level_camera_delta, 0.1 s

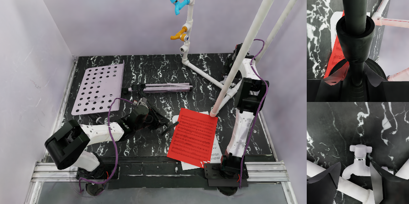R 431 902 728, 5 86 51, 95 12 -29, 49. L 42 846 402, 69 48 54, 50 -86 13, 15. Camera 949, -2 86 52, 100 2 0

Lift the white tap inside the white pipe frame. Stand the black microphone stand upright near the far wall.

R504488503503500497501 L510447545525498489485
